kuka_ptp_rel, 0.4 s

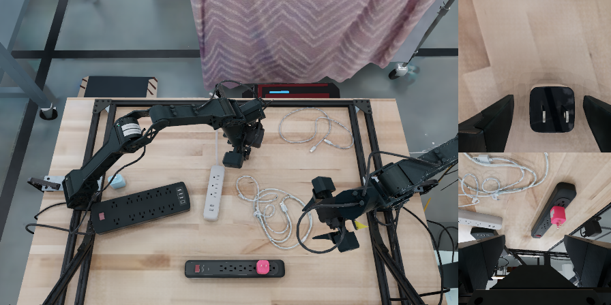R joints 26 56 43 -37 7 9, -103 -202 176, -17 62 -77, -97 -26 1, 71. L joints 23 139 112 -48 12 37, 170 -41 32, -9 -32 -94, -96 27 0, 54. Camera -305 16 1047, 42 0 -91, 0 -100 0

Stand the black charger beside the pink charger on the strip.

R: GRIP(72.2)
L: PTP_REL {A1 -0.05, A2 0.41, A3 -0.03, A4 0.22, A5 0.20, A6 0.01}
L: GRIP(0.0)
